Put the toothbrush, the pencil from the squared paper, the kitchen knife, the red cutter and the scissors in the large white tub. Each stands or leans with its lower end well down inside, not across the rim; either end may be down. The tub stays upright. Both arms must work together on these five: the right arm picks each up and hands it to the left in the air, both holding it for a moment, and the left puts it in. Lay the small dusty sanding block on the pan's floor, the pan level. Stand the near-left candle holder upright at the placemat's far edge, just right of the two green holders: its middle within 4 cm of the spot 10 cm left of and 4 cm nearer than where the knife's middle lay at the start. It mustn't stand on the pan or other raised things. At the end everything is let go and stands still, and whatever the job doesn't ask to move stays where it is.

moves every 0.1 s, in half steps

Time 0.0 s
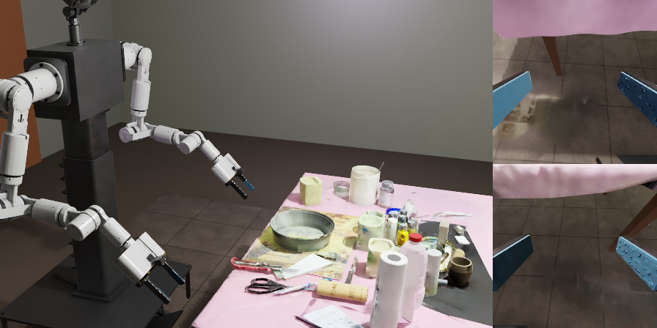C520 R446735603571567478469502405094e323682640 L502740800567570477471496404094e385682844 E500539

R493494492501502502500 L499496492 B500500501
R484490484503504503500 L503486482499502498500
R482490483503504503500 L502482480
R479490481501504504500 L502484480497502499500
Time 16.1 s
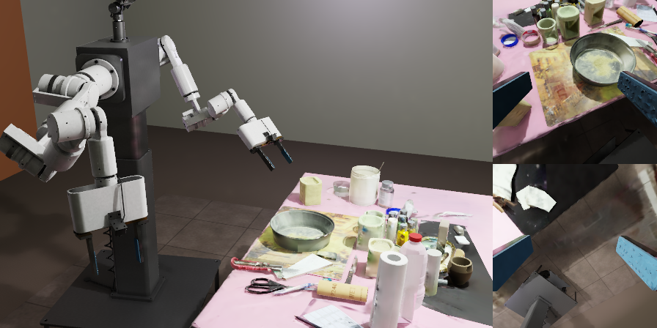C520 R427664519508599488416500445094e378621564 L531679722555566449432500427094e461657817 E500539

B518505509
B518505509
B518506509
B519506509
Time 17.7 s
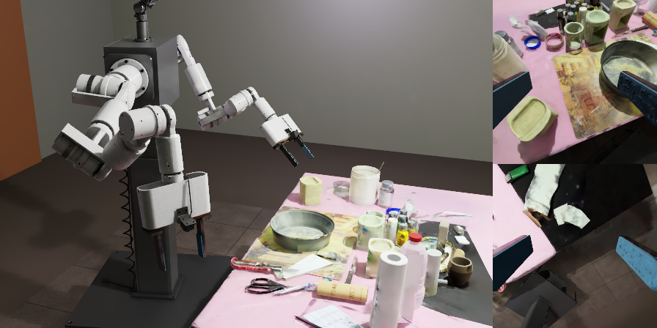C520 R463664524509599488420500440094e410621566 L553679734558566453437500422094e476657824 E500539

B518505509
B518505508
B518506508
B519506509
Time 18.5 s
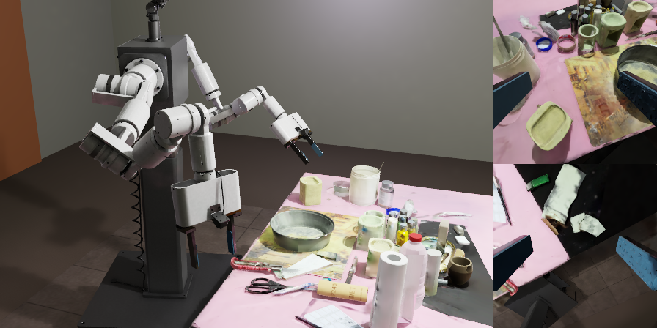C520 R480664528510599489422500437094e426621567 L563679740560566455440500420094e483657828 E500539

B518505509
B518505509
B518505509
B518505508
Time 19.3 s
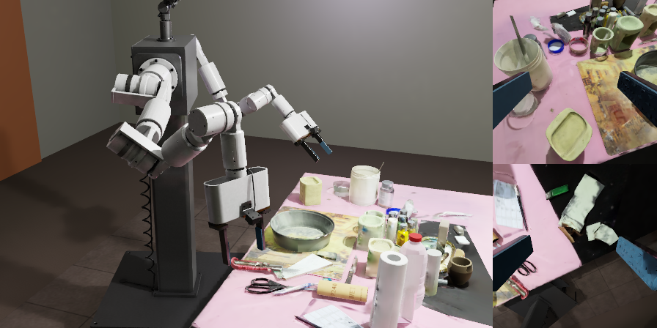C520 R497664532510599489424500435094e442621569 L573679747561566457442500418094e490657832 E500539

B519505509
B518505509
B518505509
B518505509
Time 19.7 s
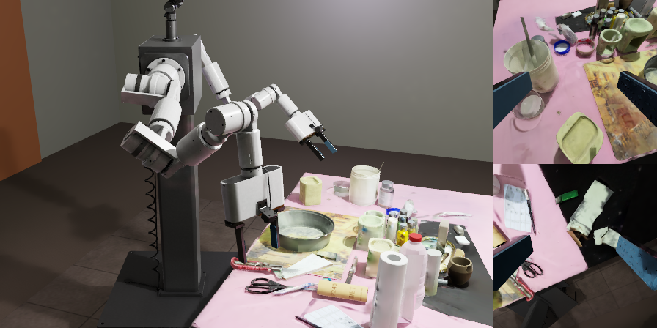C520 R506664534510599489426500433094e450621571 L578679750562566458444500417094e494657834 E500539

B518505509
B518505508
B519505508
B519505509
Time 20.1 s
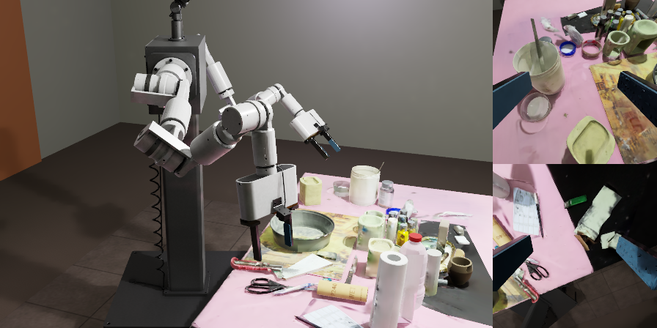C520 R514664536510599489427500432094e457621572 L582679754563566459445500416094e497657836 E500539

B519505509
B519505509
B518505509
B518505509
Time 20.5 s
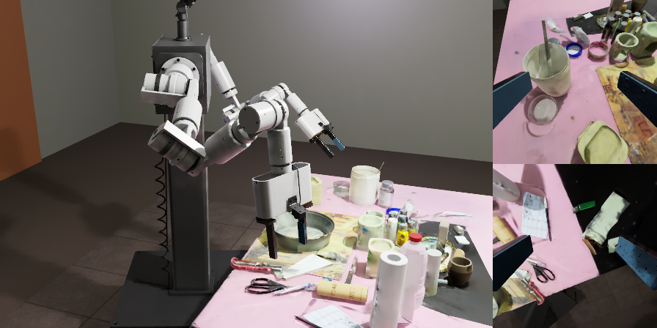C520 R523664538510599489428500431094e466621573 L587679757563566460447500415094e501657838 E500539

B518505509
B518505509
B518505509
B519505509
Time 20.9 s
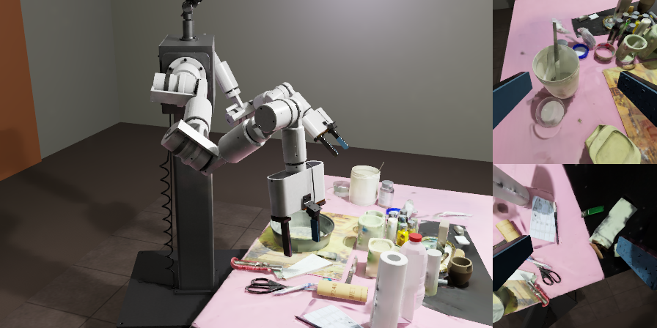C520 R531664541511599490429500430094e473621575 L592679761564566461448500414094e504657840 E500539

B519505508
B519505508
B519505509
B518505509
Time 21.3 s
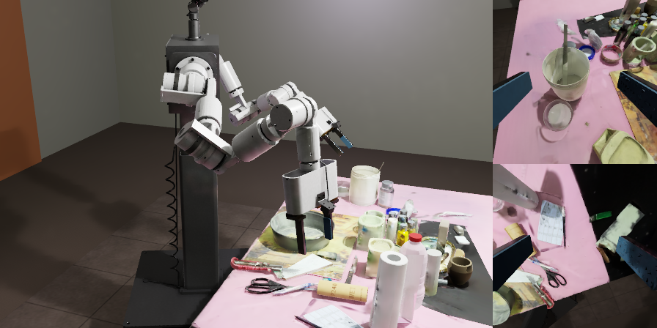C520 R540664544511599490430500428094e481621577 L597679765565566462450500414094e507657842 E500539

B513504506
B509503504
hold
hold
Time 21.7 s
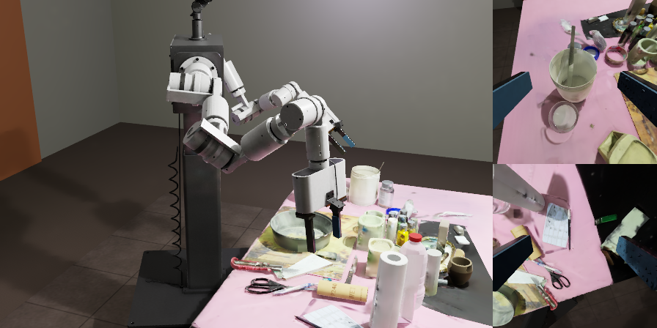C520 R544664545511599490431500428094e485621578 L599679767565566463450500413094e509657843 E500539

hold
hold
R502526496502502500500e500514504
R507600486502506498500e495558522
R507682488502506498500e487606545
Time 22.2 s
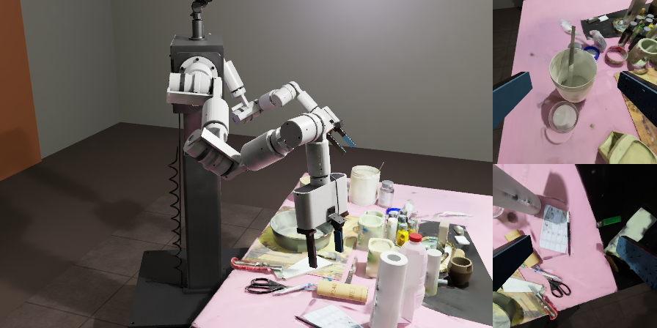C520 R545679543512599490429501429094e485629582 L599679767565566463450500413094e509657843 E500539

R502732508e488630569
R498738534e491628586
R497704556500496502500e493606586
R497628548e497562558
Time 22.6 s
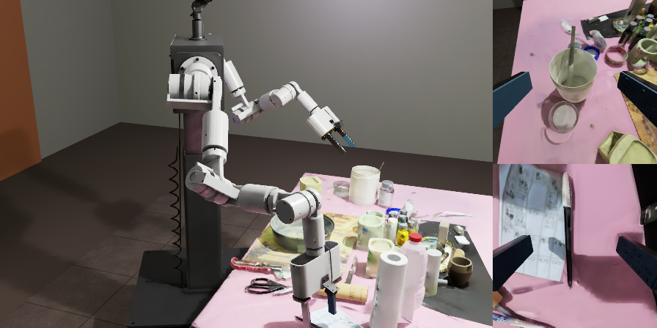C520 R545724550510599491430501429094e483652597 L599679767565566463450500413094e509657843 E500539

R501548522e501522522
R502506504
hold
hold
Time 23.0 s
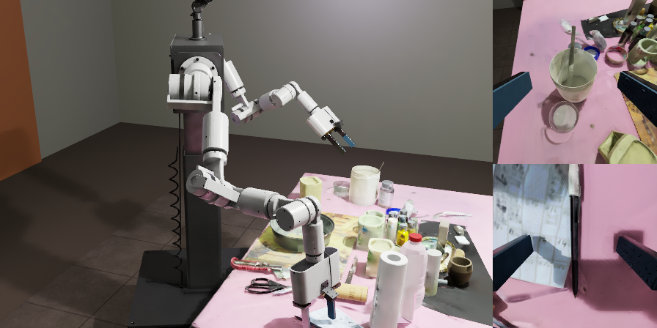C520 R545727552511599491430501429094e483655599 L599679767565566463450500413094e509657844 E500539

hold
R500502498500500502460
R502504496500498502460
R502504496500498500460
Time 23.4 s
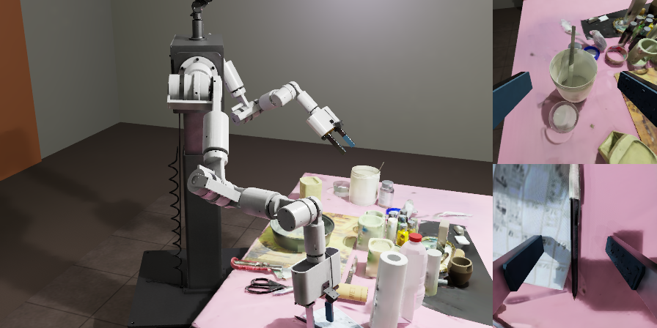C520 R545728551510599491430500428063e484655599 L599679767565566463450500413094e509657844 E500539

R502506498500500500471
R502506498500500500484
R502504498500500500494
R502504498
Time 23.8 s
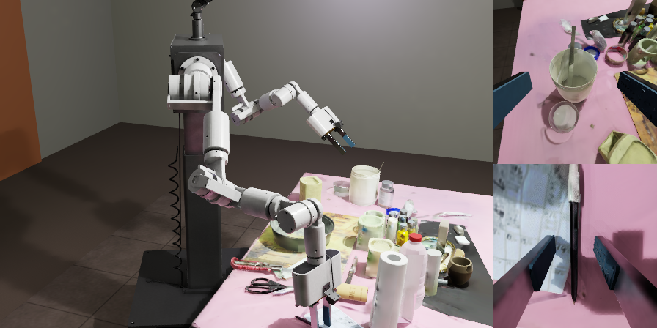C520 R546729551511599490430500428042e484654599 L599679767565566463450500413094e509657844 E500539

R500504498
R500506498
R500506500
R500504500
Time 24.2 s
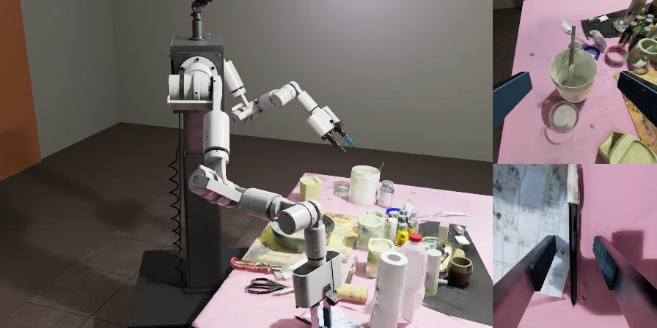C520 R546729550511599490430500428041e484654599 L599679767565566463450500413094e509657844 E500539

R500504500
R500506500
R500504500
hold
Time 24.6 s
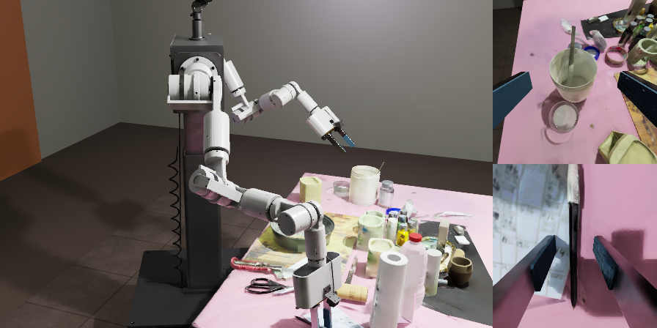C520 R546730550511599490431500428041e485654599 L599679767565566463450500413094e509657844 E500539

hold
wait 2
R500498500500500500460
R500496500500500500460
R498498500500500500471
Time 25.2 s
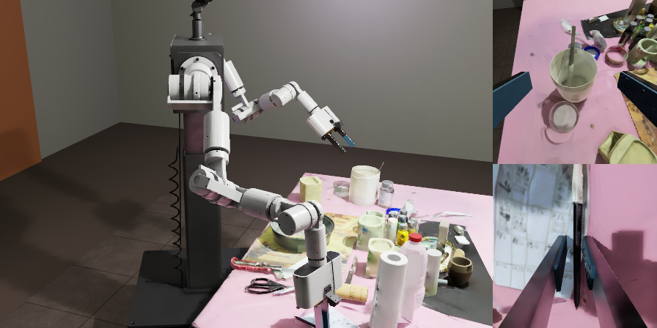C520 R547730550511599490431501428012e485654599 L599679767565566463451500413094e509657844 E500539

R500498500500500500484
R500500500500500502494
R500500500500500502494
R500500500500500500494
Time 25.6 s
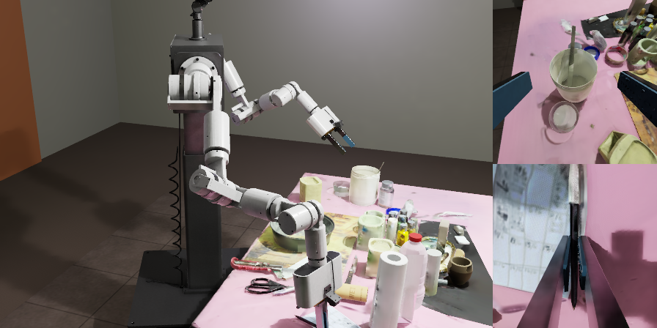C520 R547730550511599490431500428007e485654599 L599679767565566463450500413094e509657844 E500539

hold
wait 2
R500474502 L500474496500502494460
R502448504502502500494 L502450494499502486460
R509442521506506496494 L505442490497502478468
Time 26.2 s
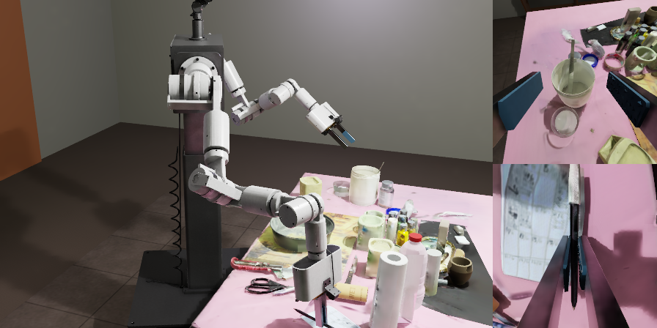C520 R546723552510599491430501429007e485654598 L600671766569561462450503414064e509657844 E500539

R516442539510510493494 L505442488495502474481
R523444559517514489494 L505444488495502474493
R530444574521516489494 L505444488497502474500
R532444578523518489494 L505442486497502474500
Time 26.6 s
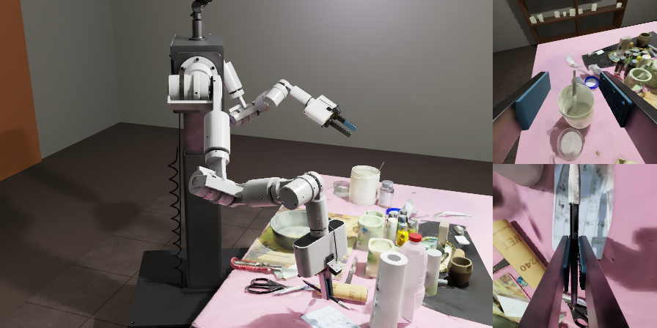C520 R552711565517598503422515439007e487654600 L601659763580544459450511414052e506659844 E500539

R532442578523518489494 L505442486495502474500e475520489
R532444580523518489494 L505444488496502472500e471522486
R534442580523518489494 L503444488496500472500
R534442580525516491494 L503442486495502474500
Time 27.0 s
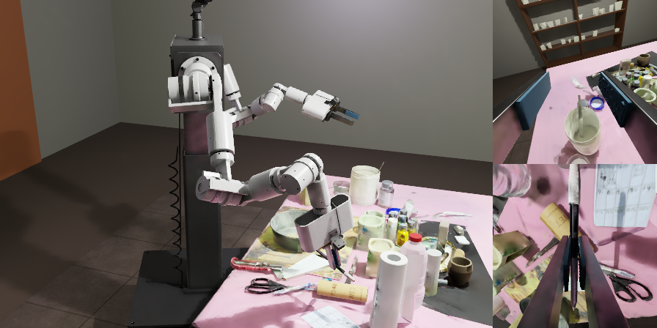C520 R559698583526595517416531455007e492656604 L602646760587525457452519414052e502663843 E500539

R534442580525516491494 L503442486495502474500
R534442580524518493494 L505444488498502472500
R532442580526518493494e525498517 L505444488498502472500
R532442578526516493494e523496513 L505442488495502474500e481510483
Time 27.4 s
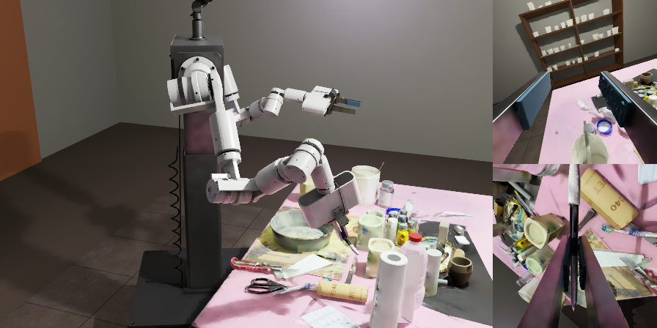C520 R566685600535589530413543475007e499656609 L603633757589505455455526415052e499664842 E500539

R532442578526514495494 L503442486495502474500e481508481
R519466545514506497494 L500468492497500486500
R505492510 L500492498
hold
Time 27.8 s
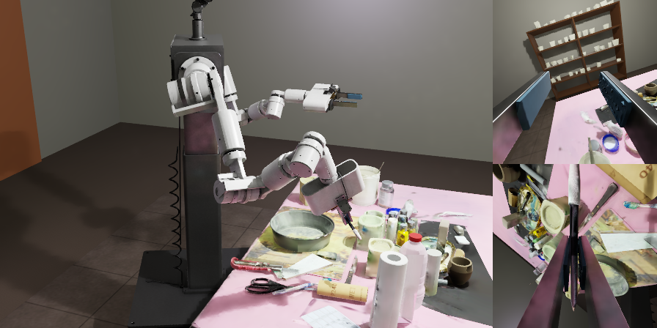C520 R570679608537585537413546482007e504656613 L603627756589496454457529414052e497665840 E500539

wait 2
R508500508502500498494e502502506
R528504534508498494494e507506516
R556508569515494489494e510512533
R580508605523490483494e515518549
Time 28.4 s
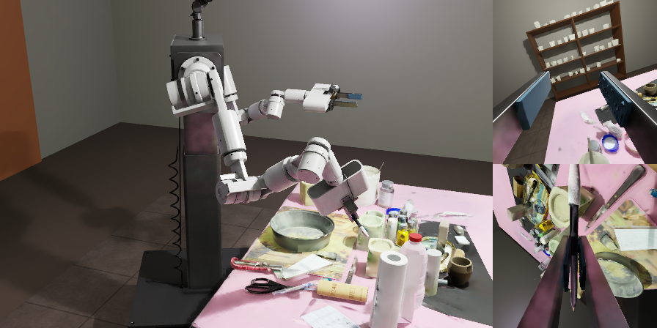C520 R578681619541579545417553484007e505658618 L603627755589496454457529414052e497665840 E500539

R596500638531490478494e520520565
R607484668538492474494e524520577
R609466694543492474494e525516588
R608444714549492477494e527510594
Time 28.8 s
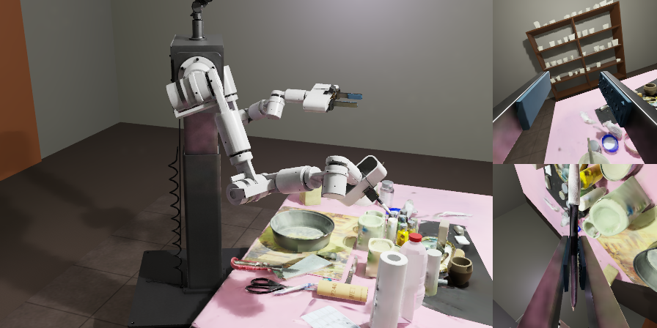C520 R601676657551553568429570497007e510662635 L603627755589496454457529414052e497665840 E500539

R598424724553494479494e527504600
R584406725557496483494e524498603
R568392718559496489494e522490601
R553386705554498495494e519484597
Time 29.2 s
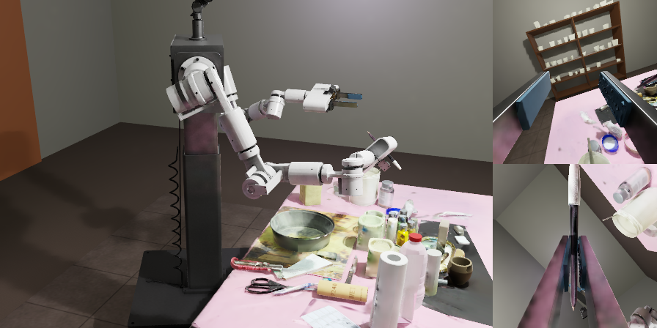C520 R619655704552515584437573527007e514661656 L603627755589496454457529414052e497665840 E500539

R538388686550498501494e513480593
R525398664546496505494e511478583
R514412639540498506494e506478570
R506426612532498508494e501480558
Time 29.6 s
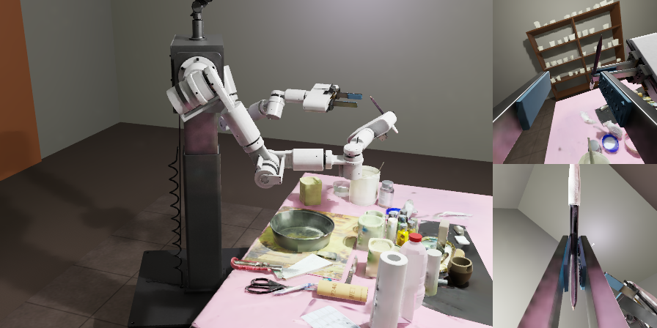C520 R624635738551489585434558547007e516657673 L603627755589496454457529414052e497665840 E500539

R501448580522498507494e502484542
R501470546512498503494e503488524
R501488516e502494508
R500496502
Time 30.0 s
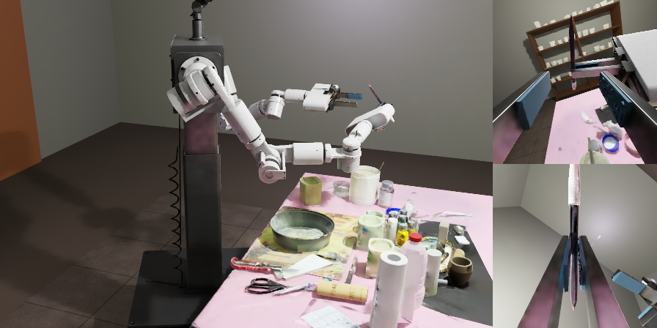C520 R624629747550483585432553551007e517655678 L603627756589496454457529414052e498665839 E500539

hold
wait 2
L525474481
L548448463500500498500
L555436459
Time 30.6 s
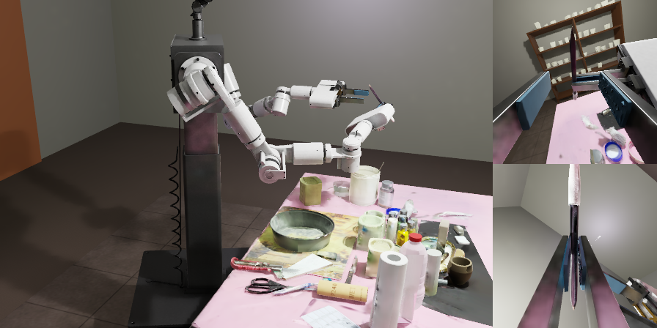C520 R624629747550483585432553551007e517655678 L610622751589496455458529414052e503660835 E500539

L557436457e566432472
L531460476e543456491
L506486494
hold
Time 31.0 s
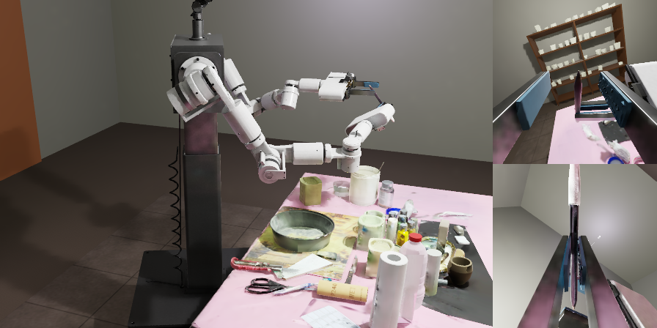C520 R624629747550483585432553551007e517655678 L616614747589495455458529414052e511652832 E500539

hold
hold
hold
L500500500500500498460
L500500500500500498460
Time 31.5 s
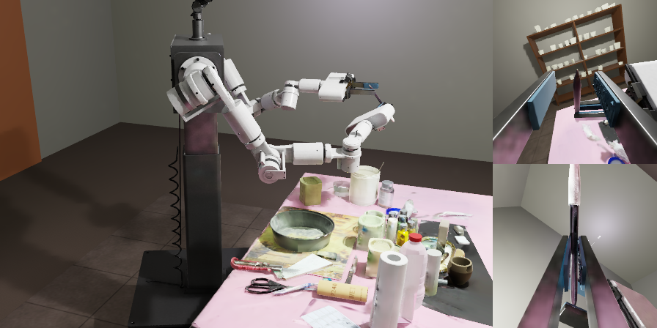C520 R624629747550483585432553551007e517655678 L616615747589495455458529414034e511652832 E500539

L500500500500500500460
L500498500500500500473
L500498500500500500486
L500500502500500500494
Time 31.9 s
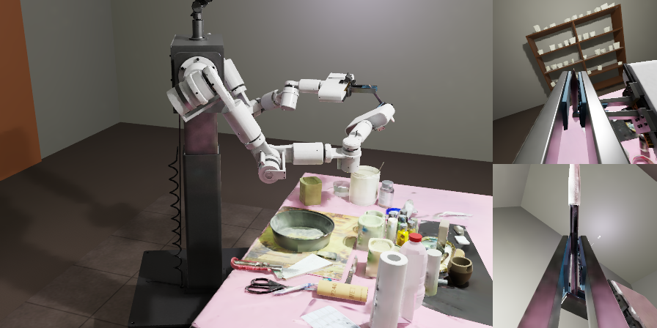C520 R624629747550483585432553551007e517655678 L616615746589495454457529414007e511652832 E500539

L500500500500500500494
L500500500502500500494
hold
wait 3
R500500500500500500538
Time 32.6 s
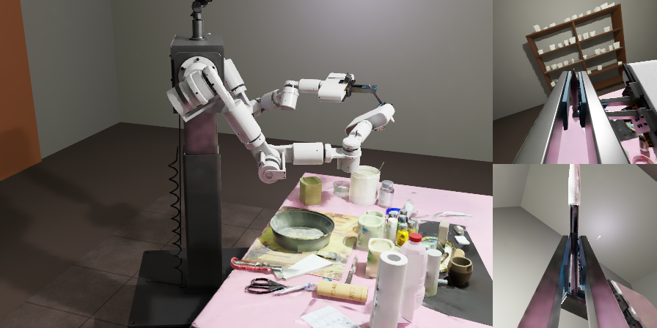C520 R624629747550483585432552551011e517655678 L616615746589496454458529414007e511652832 E500539

R500498500500500500538
R500498500500500500528
R500500500500500500515
hold
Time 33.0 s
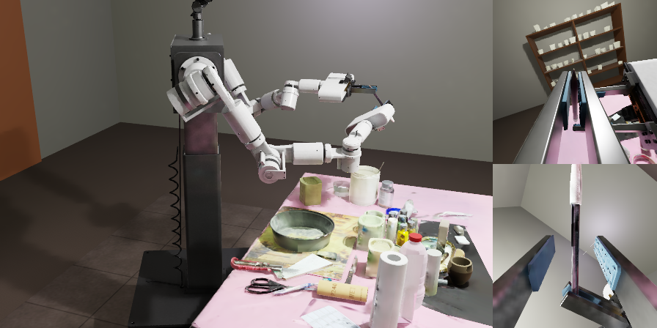C520 R624629747550483585432552551044e517655678 L616615746589496454458530414007e511652832 E500539

hold
hold
L504504500500500502494e500498500
L516516505502498508494e506492500
L527532510503498514494e514484503
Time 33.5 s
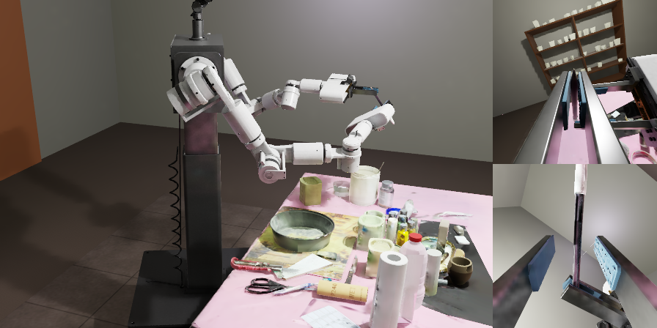C520 R624629747550483585432552551044e517655678 L618618747589500455457528414007e512651832 E500539

L537546514505498520494e520478505
L543556516504498526494e524472503
L543564518506498530494e528466504
L537570520506498532494e530462506
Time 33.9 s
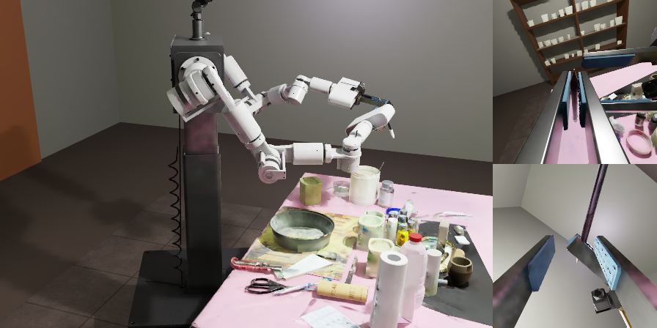C520 R624630747550483585432553551044e517655678 L627631750588521457453523415007e517645833 E500539

L529570522506500534494e530460506
L521568521506500536494e530456504
L511562515504502538494e528454504
L501552512504504534494e526456503
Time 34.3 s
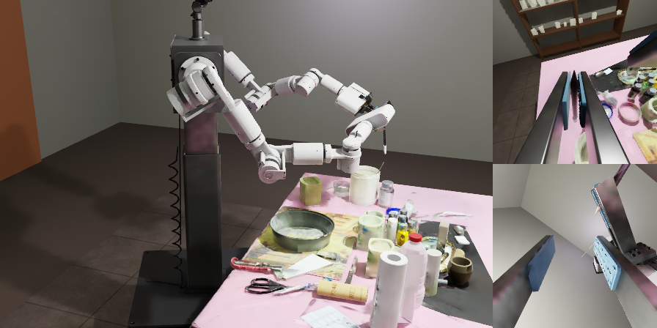C520 R624630747550483585432552551044e517655678 L631647755578546458447513416007e523636834 E500539

L492542508500504532494e522460505
L488532505500506528494e518464503
L486522501499506522494e514470503
L486514499497504516494e510478503
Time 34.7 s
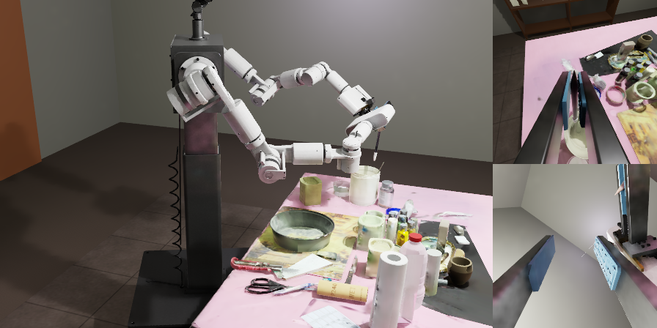C520 R624630747550483585432552551044e517655678 L628653756566560454442502418007e527629835 E500539

L492506500499502510494e506486500
Le502492498
hold
hold
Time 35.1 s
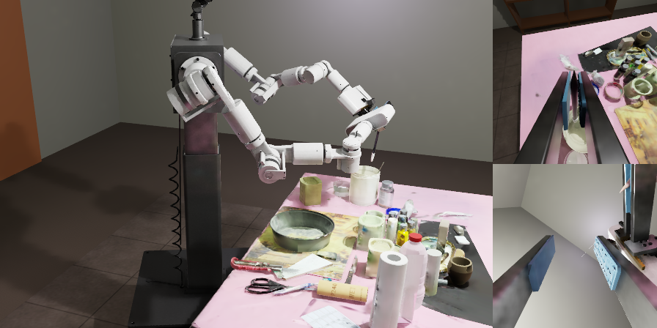C520 R624630747550483585432552551044e517655677 L627654756564562455442500419007e528628835 E500539

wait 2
R498506496494500498500e500502494
R493522484483500489500e501506474
R488546467467498478500e505510448
R481570447452494469500e508510424
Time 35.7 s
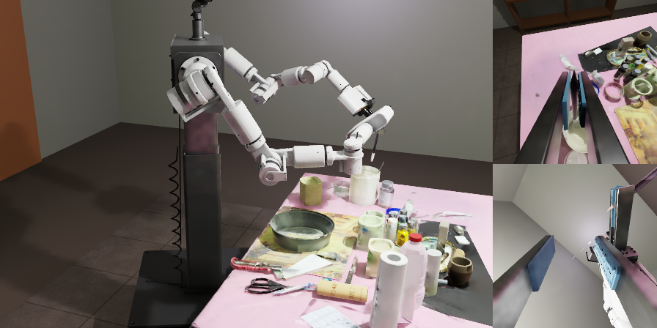C520 R622636742548493588439569539044e517656670 L627654756564562455442500419007e528628835 E500539

R474592424438490462500e508508404
R470614400426486460500e505502386
R461632372418480459500e500496370
R451640343414474461500e492484359
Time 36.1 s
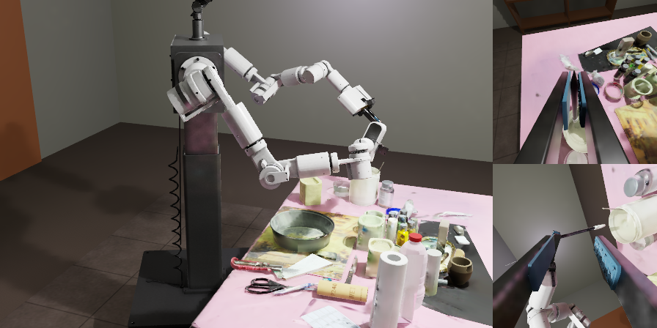C520 R613662719539531587464592484044e518656645 L627654756564562455442500419007e528628835 E500539

R443642312410468465500e482474355
R431636284407464473500e476460354
R420620261411460481500e466448358
R409598246414458491500e462436368
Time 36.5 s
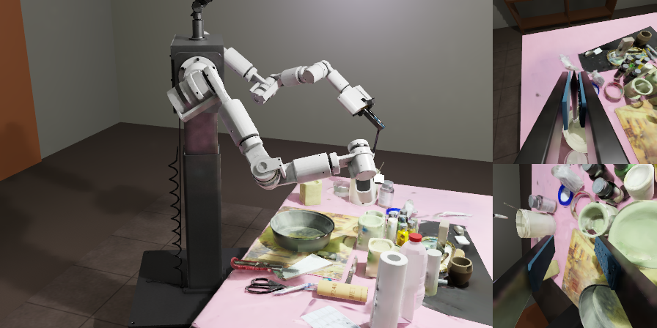C520 R597690671526576559497562422044e512647615 L627654757564562455442500419007e528628835 E500539

R399572244420460499500e457430381
R394542251428462506500e452426395
R395518271437466512500e455426411
R401498302447472517500e458432431
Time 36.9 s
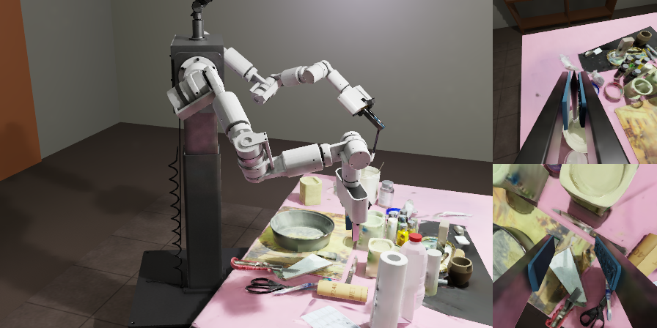C520 R574698620509598519521516404044e503633593 L627654756564562455442500419007e528628835 E500539

R415486341459478516500e465442448
R437482384471484512500e472456462
R462488434483492509500e483474479
R485496477496498504500e494490494
